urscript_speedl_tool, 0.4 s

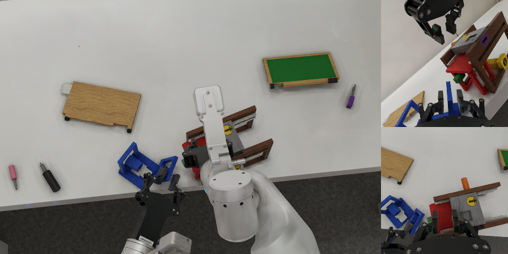R 23 918 351, -15 74 65, 97 0 23, 23. L -44 1004 312, 34 -1 94, 81 52 -28, 22. Camera 1060, 0 92 39, 100 0 0

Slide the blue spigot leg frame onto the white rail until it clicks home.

speedl(in_tool([0.000, 0.000, 0.000, 0.00, 0.00, 0.00]), a=5) # right
rq_move(171) # right
speedl(in_tool([-0.001, 0.000, 0.027, 0.00, 0.00, 0.00]), a=5) # left
rq_move(180) # left
